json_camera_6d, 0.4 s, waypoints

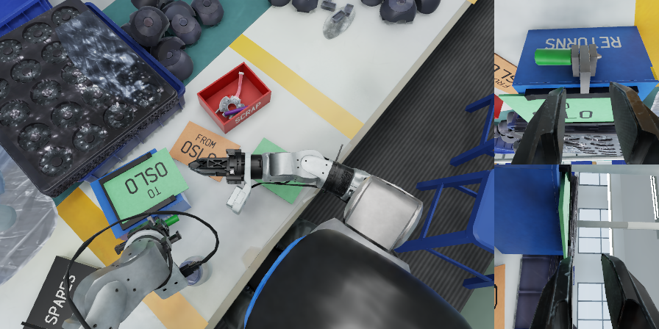R -102 5 606, -100 0 -2, 2 -28 -96, 19. L -171 118 564, -22 -8 97, -87 47 -16, 30. Camera 690, 0 -31 -95
{"right": {"position": [-0.102, 0.005, 0.606], "rotation": [0.007, 0.961, -0.278, 0.017, -0.278, -0.960], "gripper": 0.019}, "left": {"position": [-0.171, 0.118, 0.564], "rotation": [0.445, 0.878, 0.175, -0.868, 0.471, -0.159], "gripper": 0.030}}

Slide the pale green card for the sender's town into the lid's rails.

{"right": {"position": [-0.093, -0.002, 0.583], "rotation": [0.018, 0.959, -0.282, 0.015, -0.282, -0.959], "gripper": 0.020}, "left": {"position": [-0.172, 0.114, 0.535], "rotation": [0.441, 0.881, 0.174, -0.873, 0.465, -0.147], "gripper": 0.030}}
